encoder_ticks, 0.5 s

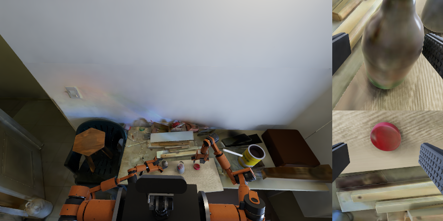R joints 143 -68 -124 -91 49 122 -141, 409 -281 123, 0 -1 -100, 1 100 -1, 71. L joints -93 -73 158 -109 2 40 -14, 411 0 78, 41 -71 -58, -86 -51 0, 71. Camera -80 -14 1319, 66 1 -75, 3 -100 1
3674,1278,632,1016,2601,3441,444,71,994,1218,3840,811,2074,2501,1892,71

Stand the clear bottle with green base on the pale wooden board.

3674,1278,632,1016,2601,3441,444,73,984,1186,3814,686,2034,2664,1932,73
